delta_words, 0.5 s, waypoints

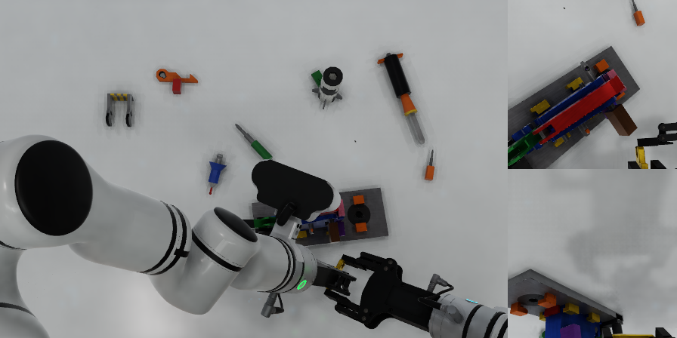R 121 863 60, -73 59 35, -47 -6 -88, 45. L 107 857 67, 43 90 1, 82 -38 -43, 15. Camera 929, 0 97 24, 100 0 0

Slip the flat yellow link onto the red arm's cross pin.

R right 0 close 45 L down 1 tipaway 0 close 15
